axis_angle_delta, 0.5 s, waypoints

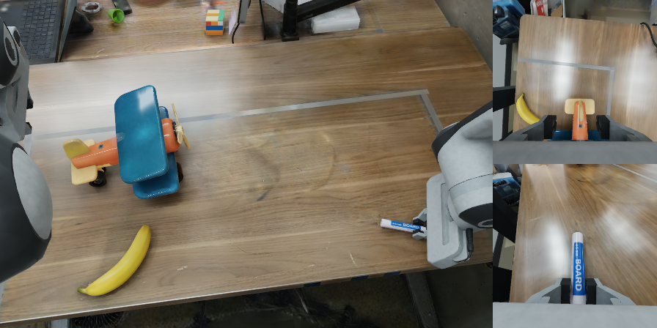R 376 -371 18, 18 47 -87, 94 -35 0, 16. L 596 386 259, 0 -1 -100, 100 9 0, 50. Camera 5 57 882, 56 -8 -82, -14 -99 0

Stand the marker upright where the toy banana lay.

right position: -0.1 0.1 2.6; rotation: 0.00 0.05 -1.00 0.4; gripper: 1.2
left position: 0.0 0.0 0.0; rotation: -0.15 -0.21 -0.97 0.1; gripper: 4.9
